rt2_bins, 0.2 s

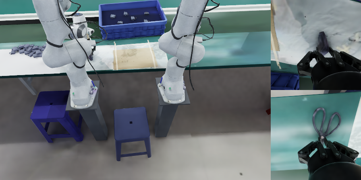R 340 -476 30, 1 0 -100, 7 100 0, 21. L 360 306 14, 0 0 -100, -20 98 0, 50. Camera -710 -24 934, 59 -2 -80, -6 -100 -1

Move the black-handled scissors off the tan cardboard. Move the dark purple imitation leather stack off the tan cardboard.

0 128 128 127 128 128 128 255 128 128 128 128 128 128 227
